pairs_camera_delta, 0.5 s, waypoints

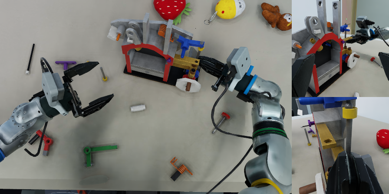R 137 -92 618, -81 -50 30, 58 -76 29, 5. L -97 -36 532, 89 -45 7, 45 83 -33, 81. Camera 663, 0 -36 -93

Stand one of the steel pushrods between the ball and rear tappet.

R: position x=-1 y=+3 z=+3 rotation rx=-0.4 ry=+0.1 rz=-0.3 grip=-5 | L: position x=-1 y=-1 z=+0 rotation rx=+0.0 ry=+0.0 rz=-0.3 grip=+1
